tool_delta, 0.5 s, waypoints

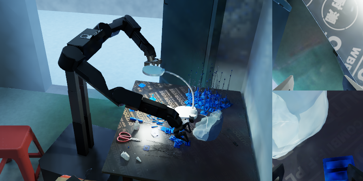R 307 1174 1242, 64 74 -23, -33 -1 -94, 78. L 133 1131 1919, 19 96 -19, -71 0 -70, 60. Camera 1204, 0 56 83, 100 0 0

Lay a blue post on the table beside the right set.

R499500500501500500508 L500500500500500500501
